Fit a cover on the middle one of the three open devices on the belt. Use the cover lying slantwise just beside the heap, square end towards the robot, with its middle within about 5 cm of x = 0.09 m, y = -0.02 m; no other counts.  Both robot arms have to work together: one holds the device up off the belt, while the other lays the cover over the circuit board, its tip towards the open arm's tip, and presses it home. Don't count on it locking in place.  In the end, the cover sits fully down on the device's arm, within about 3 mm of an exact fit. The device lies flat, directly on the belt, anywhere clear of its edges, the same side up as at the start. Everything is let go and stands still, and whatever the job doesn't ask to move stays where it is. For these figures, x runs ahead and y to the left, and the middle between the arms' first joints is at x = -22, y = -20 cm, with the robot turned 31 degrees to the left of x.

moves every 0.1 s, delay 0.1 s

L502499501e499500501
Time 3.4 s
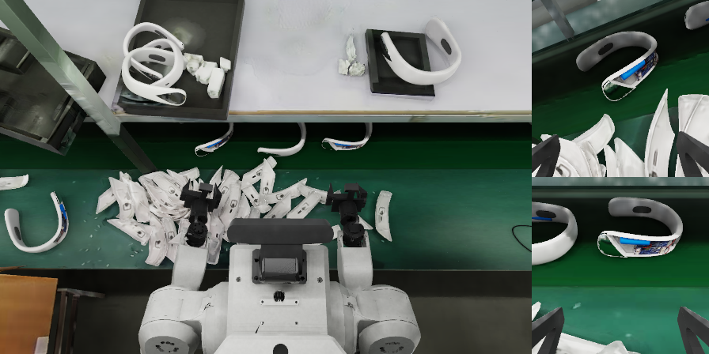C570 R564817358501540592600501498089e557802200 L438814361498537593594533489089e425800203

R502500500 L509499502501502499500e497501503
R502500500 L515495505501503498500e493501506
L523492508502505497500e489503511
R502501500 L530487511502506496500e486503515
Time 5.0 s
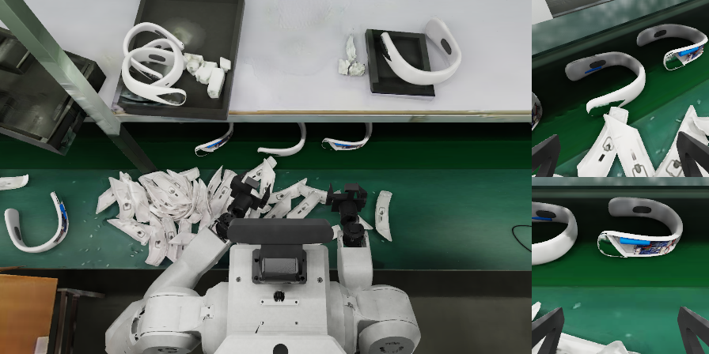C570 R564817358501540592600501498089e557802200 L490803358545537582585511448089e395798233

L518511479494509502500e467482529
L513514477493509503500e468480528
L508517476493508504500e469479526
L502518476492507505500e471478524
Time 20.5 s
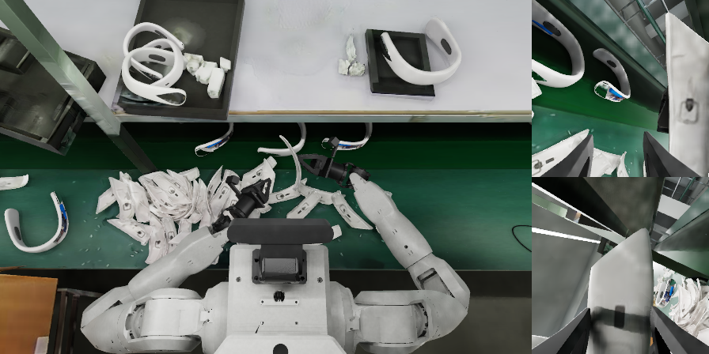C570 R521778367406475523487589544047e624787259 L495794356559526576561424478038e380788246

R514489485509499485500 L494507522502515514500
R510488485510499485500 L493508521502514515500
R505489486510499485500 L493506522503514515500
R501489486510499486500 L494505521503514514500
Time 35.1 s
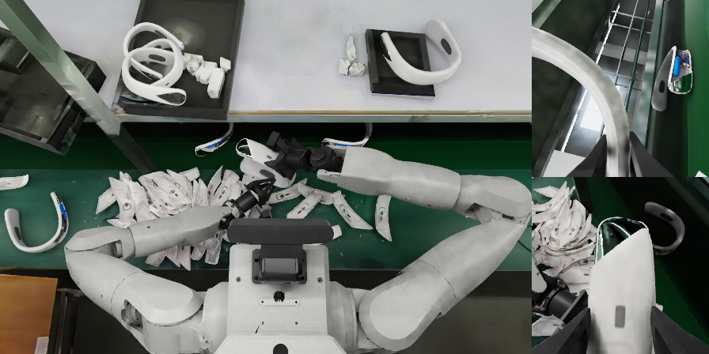C570 R497761361432565535546499589047e638725310 L503808360581489558521597489017e370767287

R501502501
R504496500500502499500
R508489499500503499500
R507491498
R505496500 L499502501
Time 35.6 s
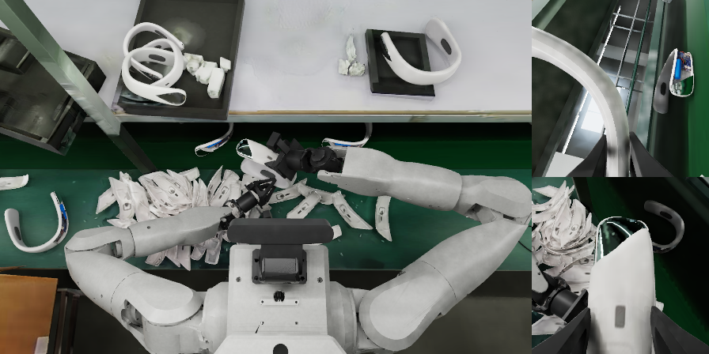C570 R498759360433565536547500588047e638724310 L504806359581487557522597490017e370767288

L498505503
L497505503
L498504502
L499503500
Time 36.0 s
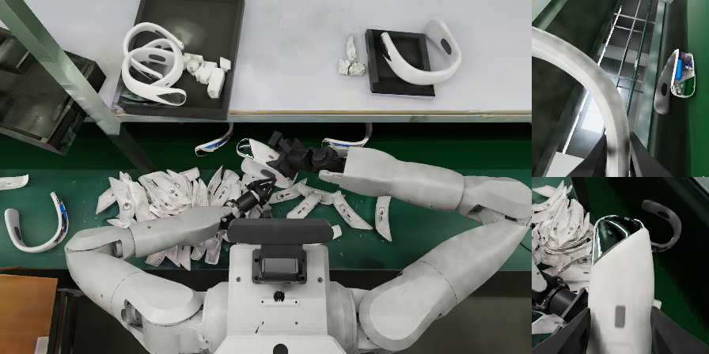C570 R499759361434566536548499588047e639724310 L504807359581488557522597490017e370767288

hold
R500501501504500498500
R499502501508501496500
R498503500506500497500
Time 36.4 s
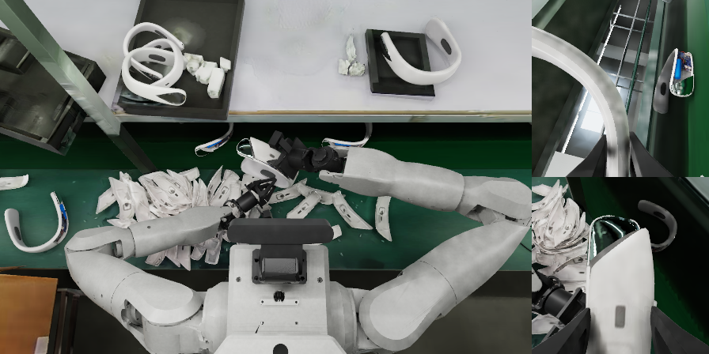C570 R500759363437565542550492586047e639724310 L504807359581488557522597489017e370767288

R496505496
R497504498
R497503498499500501500
R498503498496499502500
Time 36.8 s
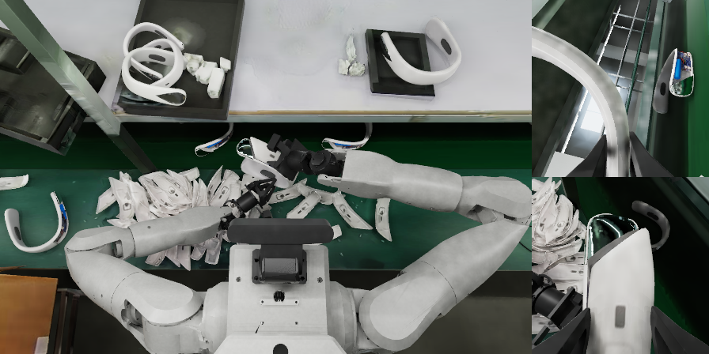C570 R499759362437565542548491587047e638724310 L504807359581488557522597489017e370767288

R498504499494498503500e501497500
R499505501495499502500
R500505503
R499503503
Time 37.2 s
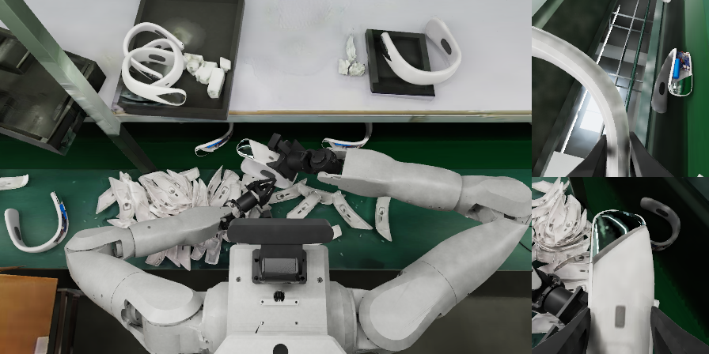C570 R499762361435566537547497588047e638724310 L504807359581489557521597489017e370767288

R500504502
R500505503
R500505503
R500504503 L500498500
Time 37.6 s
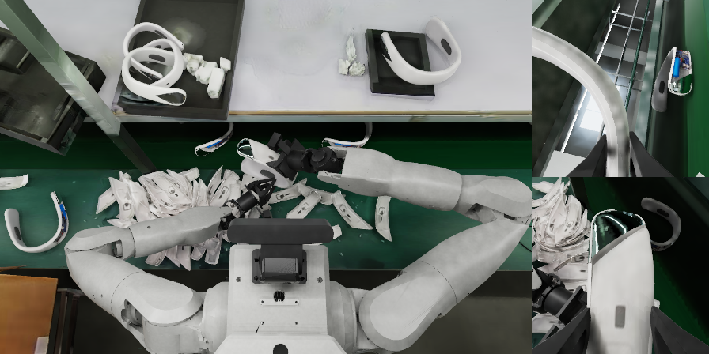C570 R499762362434566537547498588047e638724310 L504808360581489558521597489017e370767288

R500503502 L501498499
R500503502 L501497499
R500503502 L501498499
R500500500 L501498499
R500500500 L501497499
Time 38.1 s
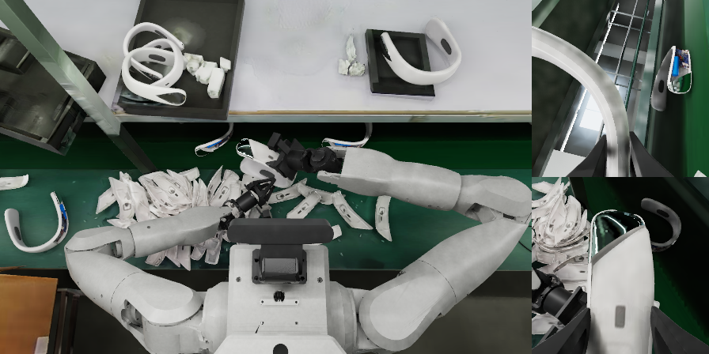C570 R498762362434566537547498588047e638724310 L503808360581489558521597489017e370767287

L502497499
L501498499
L501498499
R499497500 L501498499
R499494499500500501500 L501498499
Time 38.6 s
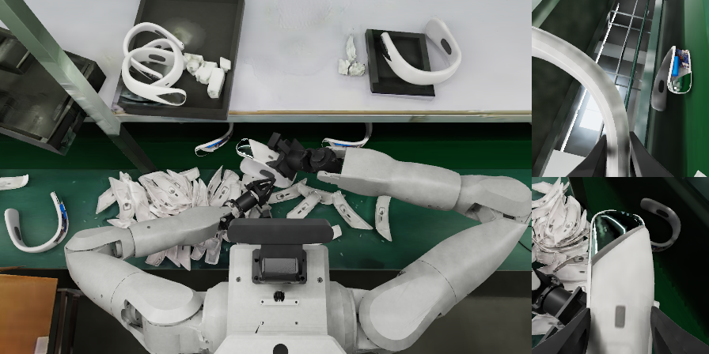C570 R498762362434565537547498588047e638724310 L503808360581489558521597489017e370767287

R499494499
R499495500501499501500
R498499500 L499502501
R498502500 L500502501
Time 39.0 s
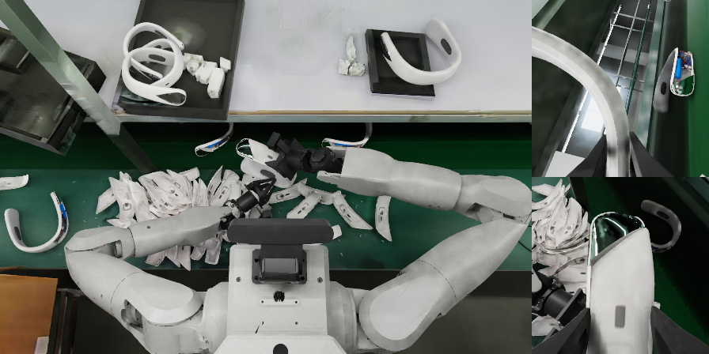C570 R498761361433565537547498588047e638724310 L504807359581488557522597490017e370767288

R499504501 L500502501
R500505502
R500504502
R500502501
